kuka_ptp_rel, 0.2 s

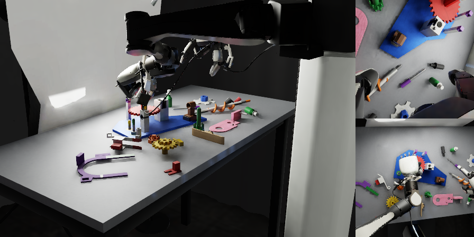R joints -21 -38 45 14 19 -80, 446 -150 200, 22 31 -92, 85 39 34, 98, tips -6 -134 79, -5 -8 88, -23 -74 14, -41 -74 7, -58 -73 -5. L joints 23 -78 62 86 62 -63, 511 70 114, 25 -59 -77, 92 39 -1, 19, tips 14 -93 76, 13 -48 77, 18 -72 14, 35 -73 4, 53 -71 -3. Camera -527 1046 492, 64 -71 -31, -74 -67 0

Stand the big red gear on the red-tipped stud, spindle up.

L: PTP_REL {A1 0.94, A2 -0.16, A3 0.45, A4 0.94, A5 -0.68, A6 -1.09}
L: GRIP(0.0)
